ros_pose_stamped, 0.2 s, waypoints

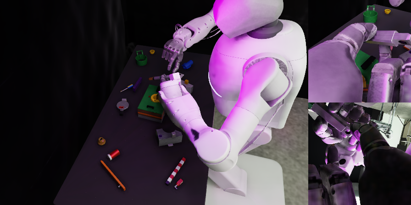R 355 -30 251, 12 76 -64, -43 -55 -72, 34, tips -51 -72 201, -48 -115 200, -28 -77 98, -6 -78 91, 12 -85 82. L 380 -10 219, 45 -88 13, -56 -39 -73, 11, tips -43 87 192, -44 107 193, -26 79 99, -6 81 93, 13 87 83. Camera 227 890 994, 16 -67 -72, -97 -22 0
right_pose: {position: {x: 0.3550, y: -0.0304, z: 0.2510}, orientation: {x: -0.878, y: 0.225, z: 0.038, w: 0.421}}
right_gripper: {position: 0.0344}
right_thumb: {thumb_x: -0.0506, thumb_y: -0.0718, thumb_z: 0.2009}
right_index: {index_x: -0.0480, index_y: -0.1148, index_z: 0.2000}
right_middle: {middle_x: -0.0280, middle_y: -0.0771, middle_z: 0.0980}
right_ring: {ring_x: -0.0064, ring_y: -0.0776, ring_z: 0.0915}
right_little: {little_x: 0.0123, little_y: -0.0847, little_z: 0.0817}
left_pose: {position: {x: 0.3802, y: -0.0098, z: 0.2195}, orientation: {x: 0.377, y: -0.543, z: 0.743, w: 0.102}}
left_gripper: {position: 0.0107}
left_thumb: {thumb_x: -0.0431, thumb_y: 0.0873, thumb_z: 0.1920}
left_index: {index_x: -0.0437, index_y: 0.1074, index_z: 0.1931}
left_middle: {middle_x: -0.0263, middle_y: 0.0793, middle_z: 0.0991}
left_ring: {ring_x: -0.0061, ring_y: 0.0815, ring_z: 0.0935}
left_little: {little_x: 0.0128, little_y: 0.0866, little_z: 0.0831}

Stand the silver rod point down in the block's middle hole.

right_pose: {position: {x: 0.3566, y: -0.0242, z: 0.2451}, orientation: {x: -0.879, y: 0.226, z: 0.040, w: 0.418}}
right_gripper: {position: 0.0281}
right_thumb: {thumb_x: -0.0491, thumb_y: -0.0750, thumb_z: 0.2001}
right_index: {index_x: -0.0468, index_y: -0.1116, index_z: 0.1991}
left_pose: {position: {x: 0.3801, y: -0.0097, z: 0.2193}, orientation: {x: 0.377, y: -0.544, z: 0.743, w: 0.102}}
left_gripper: {position: 0.0000}
left_thumb: {thumb_x: -0.0433, thumb_y: 0.0869, thumb_z: 0.1923}
left_index: {index_x: -0.0435, index_y: 0.1067, index_z: 0.1928}
